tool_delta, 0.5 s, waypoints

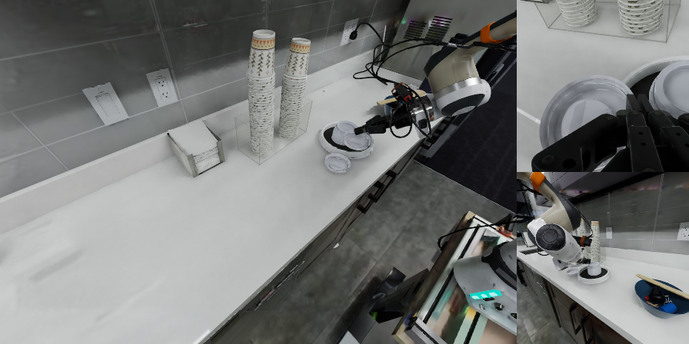R 379 471 646, -83 54 16, 32 22 92, 4. Camera 579, 0 74 68, 100 0 0

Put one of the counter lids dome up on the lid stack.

R489562435497502510496
